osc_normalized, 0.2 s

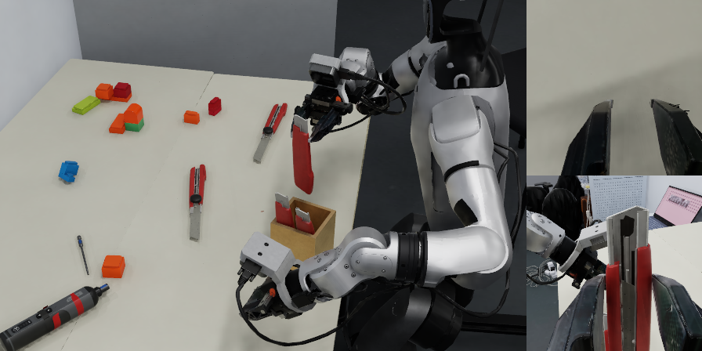R 220 120 247, 26 96 -8, 96 -27 -2, 26. L 259 322 75, 71 -18 -68, -24 -97 1, 23. Camera 87 1010 819, 17 -79 -59, -98 -21 0

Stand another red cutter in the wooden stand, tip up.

[0.007, 0.072, -0.083, -0.013, 0.005, -0.001, 0.78, 0.000, 0.000, 0.000, 0.000, 0.000, 0.000, 0.41]
